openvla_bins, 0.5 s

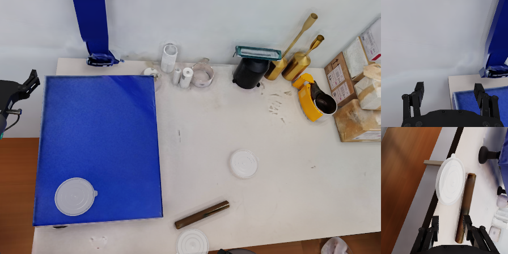R 86 337 779, -71 -30 64, -24 -75 -62, 35. L -395 -123 681, -4 -76 65, 98 9 17, 72. Camera 865, 19 -39 -90

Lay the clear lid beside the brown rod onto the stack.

112 143 128 150 125 152 126 128 128 128 128 128 128 255
